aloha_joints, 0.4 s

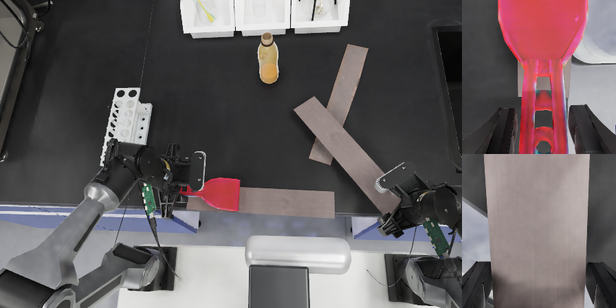R joints 6 56 -23 6 55 -31, 131 -262 62, 14 11 -98, 58 -81 -1, 64. L joints -17 71 -38 -10 59 78, 172 212 94, 2 -14 -99, -100 1 -2, 35. Camera -20 -9 834, 34 14 -93, 4 -99 -14
[-0.290, 1.243, -0.665, -0.169, 1.038, 1.370, 0.35, 0.108, 0.972, -0.393, 0.113, 0.951, -0.546, 0.65]

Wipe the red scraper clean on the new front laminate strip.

[0.011, 1.199, -0.835, -0.256, 1.104, 1.183, 0.00, 0.477, 1.244, -0.572, 0.112, 0.796, -0.367, 0.24]
